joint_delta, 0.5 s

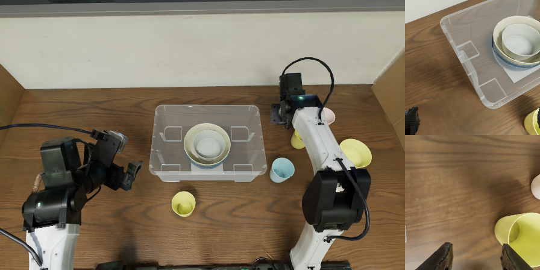R joints 1 113 100 -50 15 2, 488 -290 169, 44 -25 -86, -16 -97 20, 35. L joints 7 60 67 -53 28 26, 289 213 287, 67 -37 -64, -48 -88 0, 92. Camera 21 20 883, 49 -2 -87, -3 -100 1

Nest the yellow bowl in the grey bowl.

R400457419565482445501 L500500500500500500501
